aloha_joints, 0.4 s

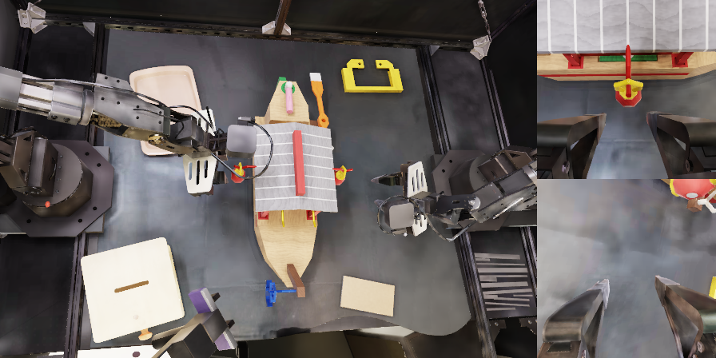R joints 29 -14 59 -52 44 48, -18 -203 69, 37 46 -81, 83 23 51, 45. L joints 0 -20 48 0 31 2, 9 143 125, 0 -53 -85, -100 2 -1, 37. Camera -255 197 861, 31 -18 -93, -4 -98 18
[0.005, -0.341, 0.832, 0.002, 0.536, 0.040, 0.71, 0.505, -0.249, 1.033, -0.907, 0.760, 0.832, 0.86]

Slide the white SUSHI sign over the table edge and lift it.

[0.005, -0.340, 0.829, 0.000, 0.528, 0.045, 0.72, 0.508, -0.167, 0.918, -0.589, 0.765, 0.345, 0.88]
